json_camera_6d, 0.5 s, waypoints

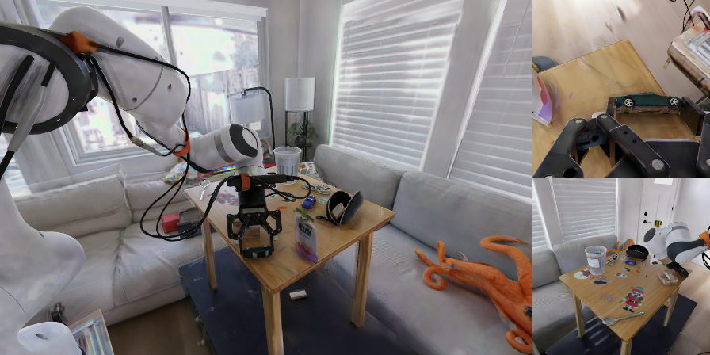R -22 185 563, 12 92 -38, -99 7 -13, 73. Camera 402, -2 -92 -39
{"arm": {"position": [-0.022, 0.185, 0.563], "rotation": [0.093, -0.393, -0.915, -0.988, 0.074, -0.132], "gripper": 0.073}}

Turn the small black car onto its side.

{"arm": {"position": [-0.022, 0.185, 0.564], "rotation": [0.093, -0.386, -0.918, -0.987, 0.086, -0.136], "gripper": 0.088}}
